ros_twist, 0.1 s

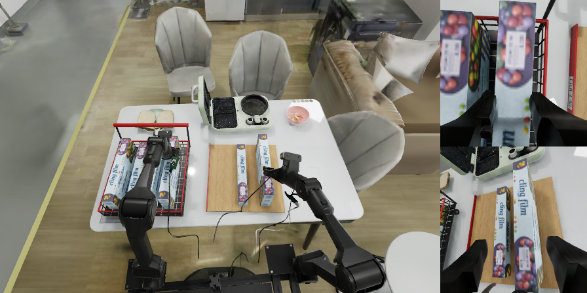R 321 -197 235, 67 24 -70, -1 -94 -34, 68. L 450 250 167, 35 -1 -94, -5 -100 -1, 37. Camera -118 30 1055, 57 -1 -82, -4 -100 -1

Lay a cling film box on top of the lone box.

right_twist: {linear: {x: 0.027, y: 0.052, z: -0.001}, angular: {x: 0.17, y: 0.00, z: 0.02}}
right_gripper: {position: 0.068}
left_twist: {linear: {x: -0.001, y: -0.021, z: 0.094}, angular: {x: -0.09, y: -0.07, z: -0.08}}
left_gripper: {position: 0.022}
